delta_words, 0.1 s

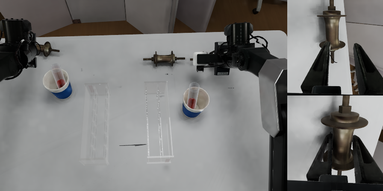R 239 724 496, -18 81 55, -1 -56 83, 28. L -367 669 508, -18 67 72, 13 -71 69, 34. Camera 755, 0 90 44, 100 0 0

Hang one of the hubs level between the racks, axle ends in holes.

R left 2 up 28 near 10 tipaway 0 close 28 L right 0 open 1
